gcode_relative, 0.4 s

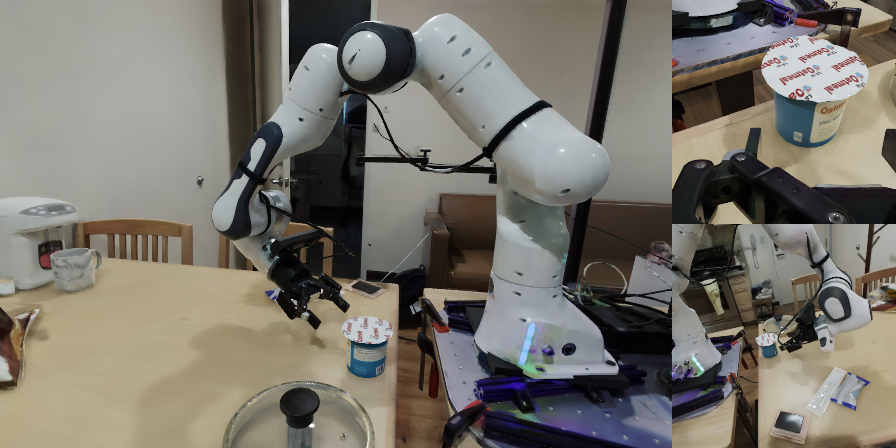R 345 -14 73, -78 45 -43, 49 87 0, 88. Camera 252 618 420, 14 -96 -23, -99 -15 2

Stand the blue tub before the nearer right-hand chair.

G91 G1 X-18.0 Y11.0 Z-12.7 A0.0 B0.0 C0.0 S87.7
